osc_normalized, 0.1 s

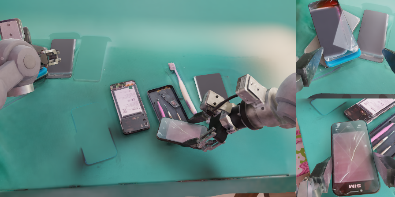R 544 -70 70, 20 64 -74, 95 -30 0, 62. L 764 312 101, 67 14 -73, 20 -98 0, 88. Camera 103 45 853, 57 -3 -82, -5 -100 0

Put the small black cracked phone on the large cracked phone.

[0.021, 0.090, 0.014, 0.006, -0.001, 0.075, -0.14, -0.052, -0.041, 0.013, 0.007, -0.010, -0.113, -0.99]
